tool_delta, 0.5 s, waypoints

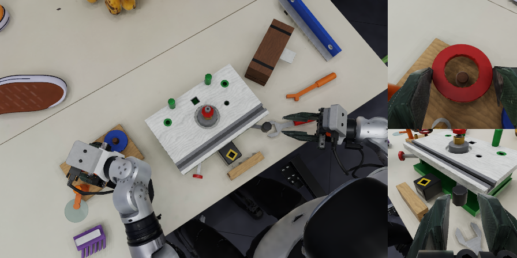R 208 672 181, -95 25 16, 16 0 99, 27. L -241 722 112, -75 60 26, 33 1 94, 55. Camera 771, 1 97 25, 100 -1 0

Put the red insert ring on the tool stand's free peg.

R500500500500500500501 L488499509499500498459
